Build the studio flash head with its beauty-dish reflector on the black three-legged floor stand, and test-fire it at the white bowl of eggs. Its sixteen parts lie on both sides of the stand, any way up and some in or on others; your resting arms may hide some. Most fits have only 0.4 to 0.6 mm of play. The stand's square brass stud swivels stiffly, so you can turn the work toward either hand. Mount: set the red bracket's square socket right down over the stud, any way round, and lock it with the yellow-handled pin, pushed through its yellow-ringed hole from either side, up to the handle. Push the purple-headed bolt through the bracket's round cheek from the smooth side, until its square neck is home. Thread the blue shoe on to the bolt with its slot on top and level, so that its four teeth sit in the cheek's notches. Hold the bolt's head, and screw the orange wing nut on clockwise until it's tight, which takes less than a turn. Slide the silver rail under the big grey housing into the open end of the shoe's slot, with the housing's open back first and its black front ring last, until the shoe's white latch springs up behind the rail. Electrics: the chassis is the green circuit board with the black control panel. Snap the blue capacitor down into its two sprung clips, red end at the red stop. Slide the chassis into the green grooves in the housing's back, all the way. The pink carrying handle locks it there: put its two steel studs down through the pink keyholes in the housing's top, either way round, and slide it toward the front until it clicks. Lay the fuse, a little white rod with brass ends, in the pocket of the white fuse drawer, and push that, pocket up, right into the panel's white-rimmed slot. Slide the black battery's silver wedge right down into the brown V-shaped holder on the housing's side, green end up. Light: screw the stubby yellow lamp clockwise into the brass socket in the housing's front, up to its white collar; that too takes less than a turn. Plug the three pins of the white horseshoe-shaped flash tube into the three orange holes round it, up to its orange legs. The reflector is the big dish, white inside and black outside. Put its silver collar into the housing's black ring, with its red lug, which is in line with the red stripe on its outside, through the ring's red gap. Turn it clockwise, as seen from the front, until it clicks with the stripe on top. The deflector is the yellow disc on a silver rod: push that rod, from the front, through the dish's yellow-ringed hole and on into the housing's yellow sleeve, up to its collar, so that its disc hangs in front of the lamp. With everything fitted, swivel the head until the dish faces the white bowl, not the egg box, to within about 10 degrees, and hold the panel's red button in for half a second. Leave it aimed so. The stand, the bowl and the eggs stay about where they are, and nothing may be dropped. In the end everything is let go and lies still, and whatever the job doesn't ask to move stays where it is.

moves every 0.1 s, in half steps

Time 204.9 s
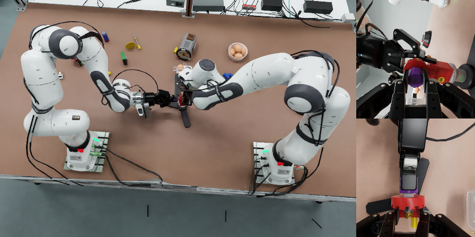C569 R510799389474597500496499600037e605664343 L502789388600498503503598478028e386681393

R513550487494498494490 L522486491448502496490
R513550487494498494490 L520488491448502496490
R513550487494498494490 L518488491448502496490
R513550487494498494490 L516490493448502496490
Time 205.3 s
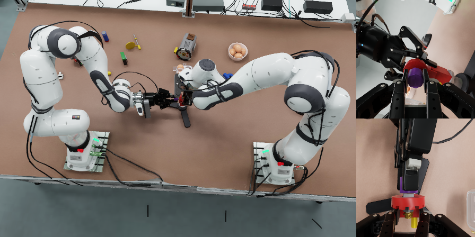C569 R510799389474597500496499600037e605664343 L502788388600498504504591459029e384682394

R513550487494498494490 L514492493450502496490
R513550487494498494490 L512492494450502498490
R513550487494498494490 L512494496452502498490
R513550487494498494490 L510496496452502498490
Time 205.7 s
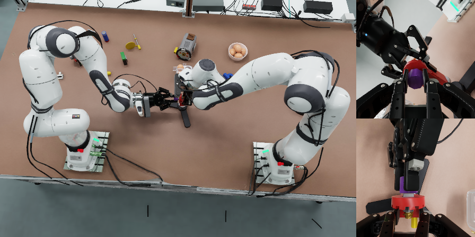C569 R510799389474597500496499600037e605664343 L502788388600497504505580441028e383682395

R513550487494498494490 L510504490470502501490
R513550487494498494490 L509514484488504504490
R513550487494498494490 L508516504490500504490
R513550487494498494490 L507516524484496505490
